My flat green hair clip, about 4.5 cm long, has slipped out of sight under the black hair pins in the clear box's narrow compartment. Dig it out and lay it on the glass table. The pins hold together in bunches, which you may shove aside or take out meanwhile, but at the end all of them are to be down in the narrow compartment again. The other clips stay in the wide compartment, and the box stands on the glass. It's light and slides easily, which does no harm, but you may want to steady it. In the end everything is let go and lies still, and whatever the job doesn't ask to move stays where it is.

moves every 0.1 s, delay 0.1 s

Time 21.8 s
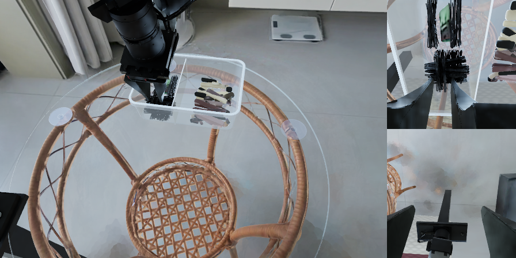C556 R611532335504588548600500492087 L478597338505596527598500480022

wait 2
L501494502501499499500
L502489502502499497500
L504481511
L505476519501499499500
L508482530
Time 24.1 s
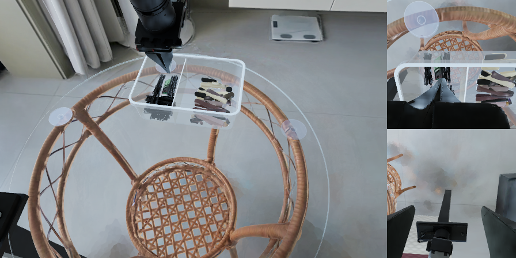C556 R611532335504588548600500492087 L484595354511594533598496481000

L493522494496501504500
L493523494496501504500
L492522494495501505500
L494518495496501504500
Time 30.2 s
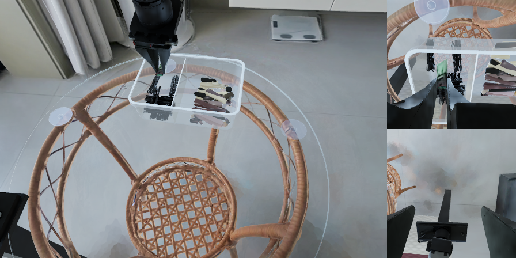C556 R611532335504588548600500492087 L481592352504597526598502480012

hold
L499502499
L499502499
L499502499
L499502499
L499502499
L499502499
L499502499
L499502499
L499502499
L499502499
L499502499
L499502499
L499502499
L499502499
L500491494
L500481490500501501490
L499481479500501500490
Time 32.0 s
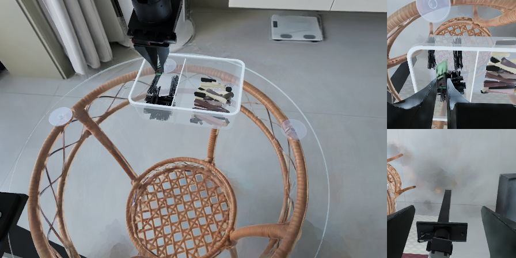C556 R611532335504588548600500492087 L479591351501597524598504480012

L500480471502501498490
L499484465502501498490
L496492459
L495499458501500499490
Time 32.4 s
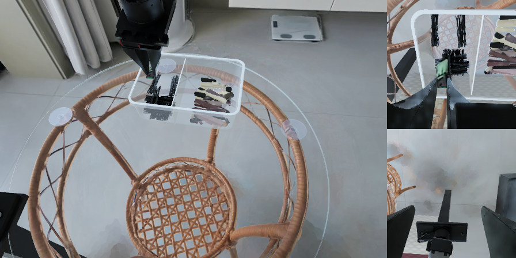C556 R611532335504588548600500492087 L478586342502597525598504479012

L496501463
L498498464502499498490
L499497463503499497490
L498498465503499497490
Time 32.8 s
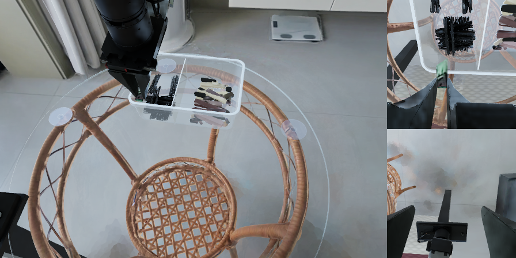C556 R611532335504588548600500492087 L474586329500597524597505478012

L498504464502499497490
L497510464502498498490
L497512468
L499522479
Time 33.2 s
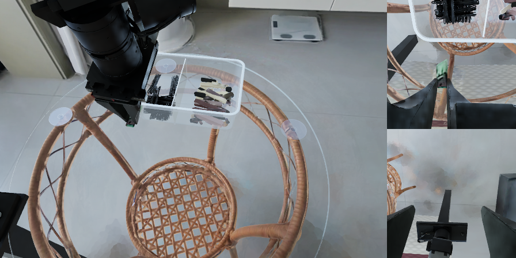C556 R611532335504588548600500492087 L472587317502597525597504478012

L501528491501498499490
L498531494
L498528494500500503490
L498524494500501503490
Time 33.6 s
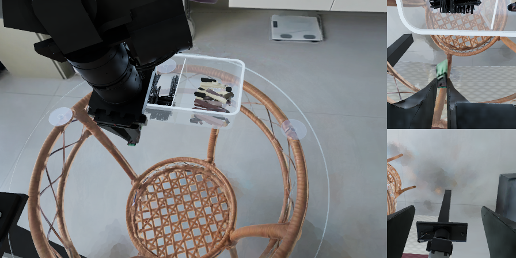C556 R611532335504588548600500492087 L472594314503596526598502480012

L501524496
L502523498500501502490
L502522498
L501520498500501501490
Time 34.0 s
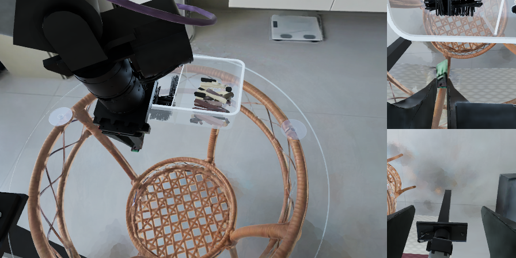C556 R611532335504588548600500492087 L472599314504596527598501480012

L501520498
L500520498500500502490
L500519499500500502490
L500518499
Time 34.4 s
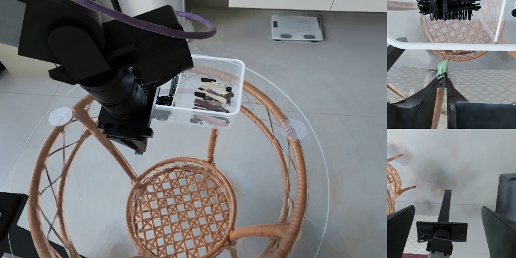C556 R611532335504588548600500492087 L473601314506596527598500480012

L499515498
L499513498
L499511498
L499511498
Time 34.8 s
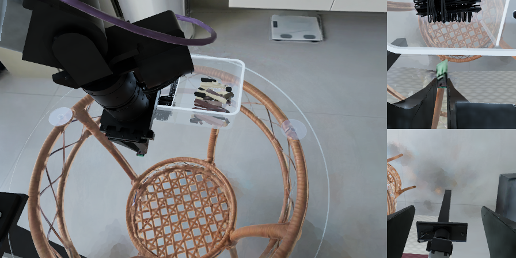C556 R611532335504588548600500492087 L473603314506596528598499480012

L499511498
L499511498
L499509498
L499505498
L500502498
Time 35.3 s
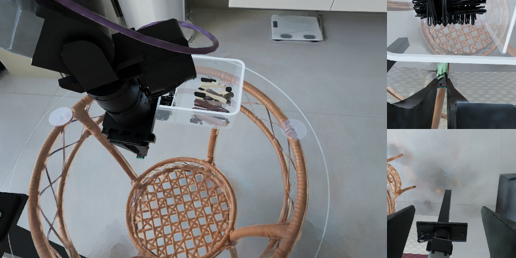C556 R611532335504588548600500492087 L473605314504596527598501481012

hold
hold
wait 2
L500500500500500500517
L500500500500500500517
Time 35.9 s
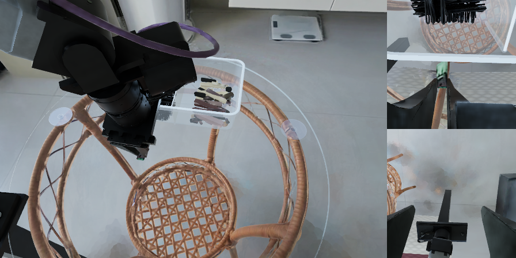C556 R611532335504588548600500492087 L473605314504596527598502480013

L500500500500500500513
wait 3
L504482501501500497500
L509464503501500495500
L509448503502500494500
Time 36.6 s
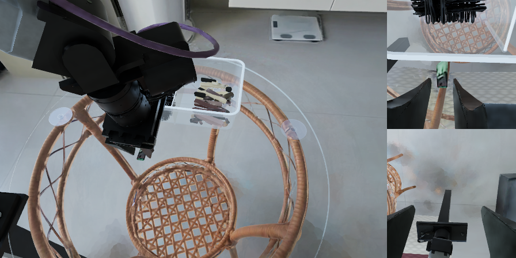C556 R611532335504588548600500492087 L472605313502596527598503480028

L514433505503500491500
L511428504503500490500
L506429502503500491500
L499440499501500495500
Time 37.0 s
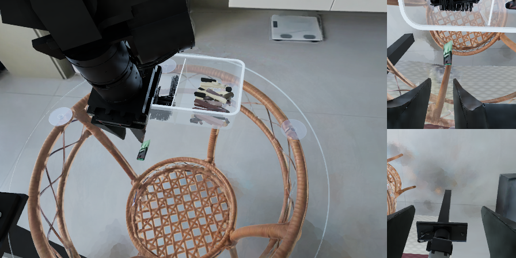C556 R611532335504588548600500492087 L472592313502596527598503480028

L496448498501500497500
L499463499501500496500
L503475501501500495500
L504480502501500494500
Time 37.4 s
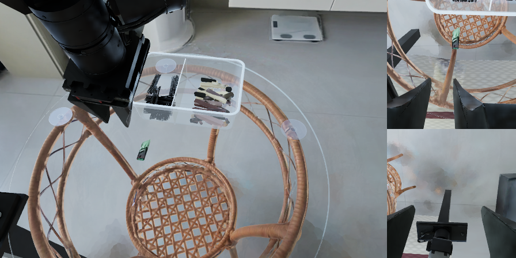C556 R611532335504588548600500492087 L469579313500596526598505480028

L504482501501500495500
L504482501501500495500
L504482502501500494500
L504485501501500495500
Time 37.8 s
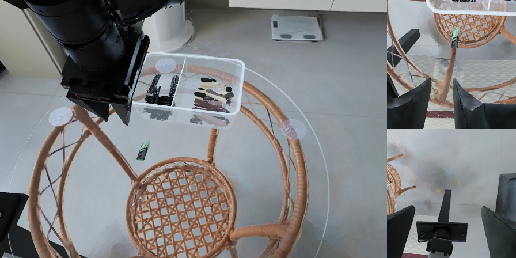C556 R611532335504588548600500492087 L470578313501596527598504480028

L502490501501500497500
L501496500
hold
hold
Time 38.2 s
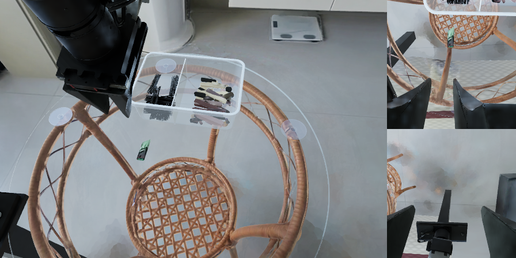C556 R611532335504588548600500492087 L471574313505596528598501480028

hold
hold
hold
hold
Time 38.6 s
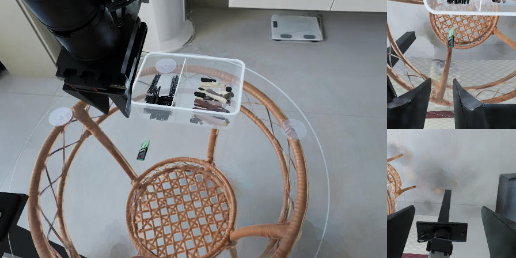C556 R611532335504588548600500492087 L471574313505596528598501480028

hold
hold
hold
hold
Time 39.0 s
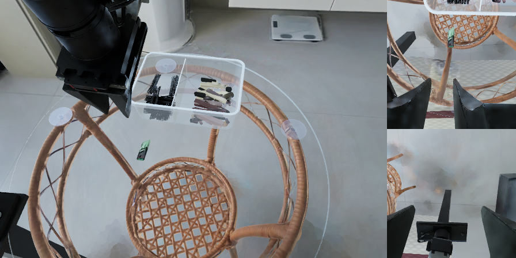C556 R611532335504588548600500492087 L471574313505596528598501480028

hold
hold
hold
hold
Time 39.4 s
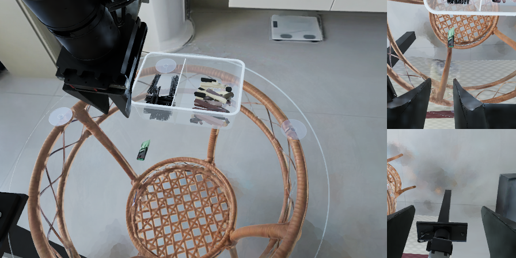C556 R611532335504588548600500492087 L471574313505596528598501480028

done
